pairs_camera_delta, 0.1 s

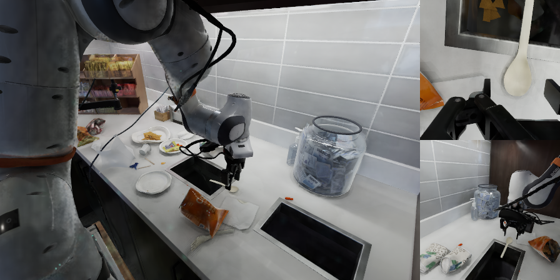R 87 165 791, 0 87 49, 58 -40 71, 64. Camera 569, -2 -88 -48

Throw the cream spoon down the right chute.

position x=+6 y=-3 z=+2 rotation rx=-0.1 ry=+1.0 rz=-0.6 grip=+1
